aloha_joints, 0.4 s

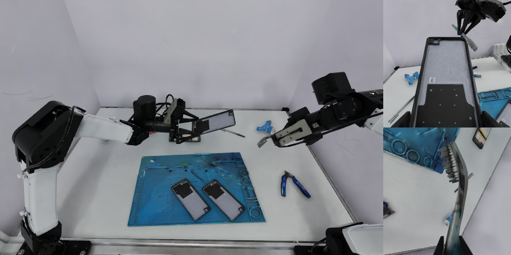R joints 13 70 71 -56 -12 -106, 295 -297 242, 50 32 -81, 68 44 59, 15. L joints -35 114 70 38 54 13, 350 -6 217, 3 -100 -7, -99 -2 -15, 73. Camera -168 5 656, 76 1 -65, 2 -100 1
[-0.610, 1.997, 1.223, 0.667, 0.935, 0.229, 0.78, 0.221, 1.217, 1.232, -0.973, -0.216, -1.854, 0.16]

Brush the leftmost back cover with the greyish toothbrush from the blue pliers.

[-0.648, 1.954, 1.134, 0.490, 0.914, 0.323, 0.66, 0.319, 1.232, 1.335, -0.881, -0.121, -1.895, 0.00]
